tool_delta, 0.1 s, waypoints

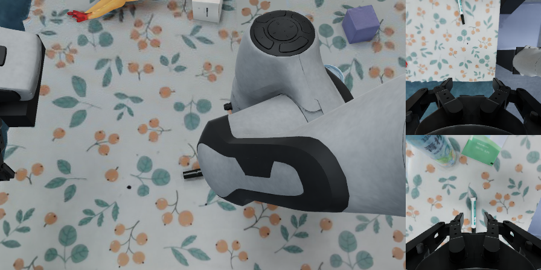R 78 763 308, -2 100 0, 20 1 -98, 43. L -240 565 238, 1 100 -1, 1 -1 -100, 85. Camera 860, 0 92 40, 100 0 0

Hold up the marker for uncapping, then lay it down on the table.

R502498552499502500495
